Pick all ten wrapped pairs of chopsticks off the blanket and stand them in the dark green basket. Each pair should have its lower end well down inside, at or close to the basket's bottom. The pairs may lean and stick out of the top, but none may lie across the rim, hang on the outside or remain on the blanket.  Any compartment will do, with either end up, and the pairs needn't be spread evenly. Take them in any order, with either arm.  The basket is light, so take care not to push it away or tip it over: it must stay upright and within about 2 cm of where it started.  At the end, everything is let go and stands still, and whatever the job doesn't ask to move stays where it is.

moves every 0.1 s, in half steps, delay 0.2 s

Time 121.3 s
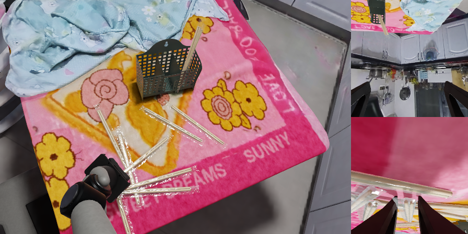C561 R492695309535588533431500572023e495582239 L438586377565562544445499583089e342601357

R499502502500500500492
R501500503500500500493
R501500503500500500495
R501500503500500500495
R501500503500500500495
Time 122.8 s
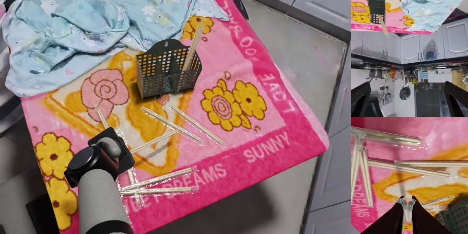C561 R493675317524594524447491584010e496571237 L438586377565562544445499583089e342601357

R497436553493528529500
R497432563496526528500
R507426574499526528500
R505430570499526528500
R502430570498526529500
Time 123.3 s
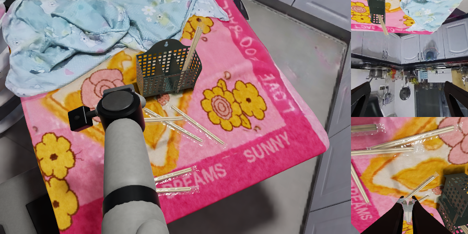C561 R494656332505598518473484595010e497569241 L438586377565562544445499583089e342601357

R501432572498526529500
R507432574499526528500e507522548
R504438572498526529500e506526549
R499444571498526532500
R499450568497524534500
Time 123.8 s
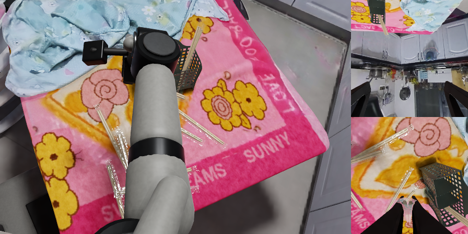C561 R496637351485597518499482598010e499571252 L438586377565562544445499583089e342601357

R498448570499524535500
R498452570500524533500
R495460566498522532500
R495470563497522534500
R495476556499520531500
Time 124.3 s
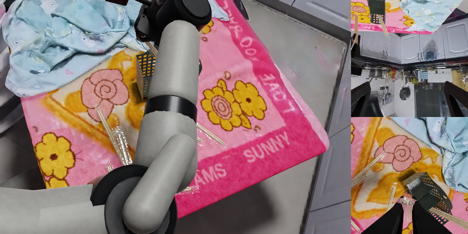C561 R498623368462590523525486596010e498575266 L438586377565562544445499583089e342601357

R492488538500514522500
R494494532500510522500e488494533
R497496531500512522500e488492533
R502496530499512516500
R494490527501508513500
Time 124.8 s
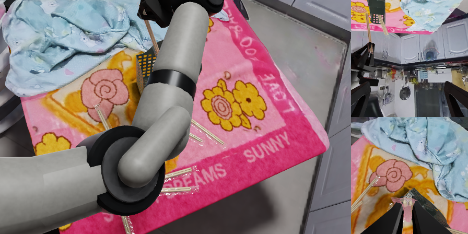C561 R497619378448580529540493591010e496576276 L438586377565562544445499583089e342601357

R492490519502504508500
R498498511500506507500
R501502510499506509500
R500502512499506509500
R498504511499504509500e493492515
